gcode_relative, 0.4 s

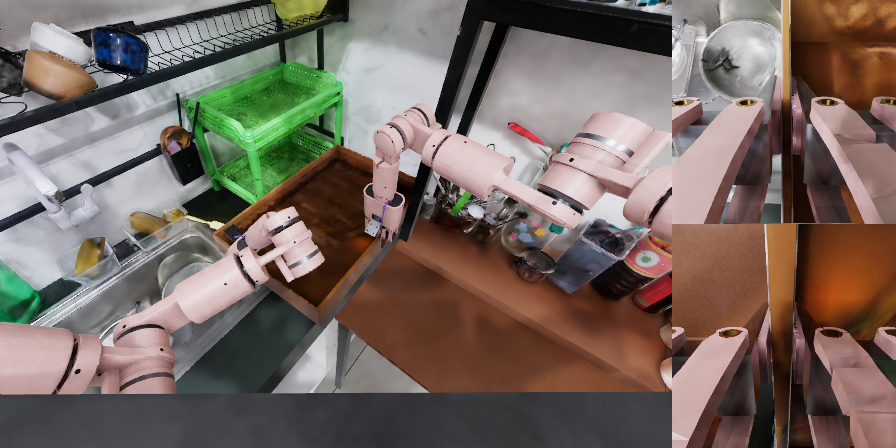R 536 -130 111, 13 -11 -99, 60 80 -1, 10. L 490 241 110, 36 49 -79, 80 -60 -1, 5. Base. Camera 61 4 711, 66 -2 -75, -1 -100 2

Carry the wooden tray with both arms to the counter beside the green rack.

T1 G91 G1 X31.3 Y-25.0 Z-13.9 A0.1 B-0.2 C-0.3 S0.0
T2 G91 G1 X33.3 Y-24.7 Z-13.2 A0.0 B-0.1 C-0.4 S0.0
M100 (base) 0.1 0.0 -0.1
